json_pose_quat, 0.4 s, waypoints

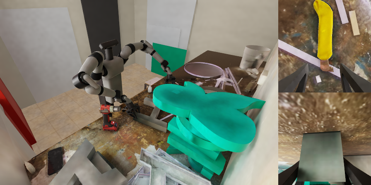R 334 -104 30, 60 4 -80, -6 100 1, 48. L 394 398 62, 35 -41 -85, -76 -65 0, 49. Camera 793 -752 804, -47 68 -56, 83 56 0
{"right": {"position": [0.334, -0.104, 0.030], "rotation": [0.318, -0.025, 0.948, 0.014], "gripper": 0.048}, "left": {"position": [0.394, 0.398, 0.062], "rotation": [0.115, 0.872, -0.403, 0.253], "gripper": 0.049}}

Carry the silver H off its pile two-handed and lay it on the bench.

{"right": {"gripper": 0.006}, "left": {"position": [0.400, 0.393, 0.052], "rotation": [0.129, 0.862, -0.408, 0.270], "gripper": 0.050}}
